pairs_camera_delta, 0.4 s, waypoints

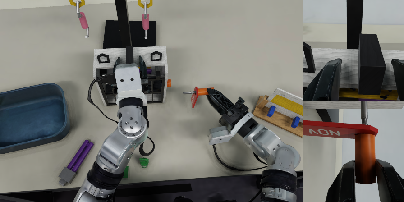R 146 -19 677, -65 -68 34, -3 -42 -91, 16. L -50 -92 624, -5 -87 49, 100 -5 2, 43. Camera 709, 0 -41 -91

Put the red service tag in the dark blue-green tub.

R: position x=-4 y=+21 z=-34 rotation rx=+0.0 ry=-2.4 rz=-1.1 grip=-16 | L: position x=+2 y=+24 z=-17 rotation rx=-0.1 ry=+0.2 rz=+0.3 grip=+7
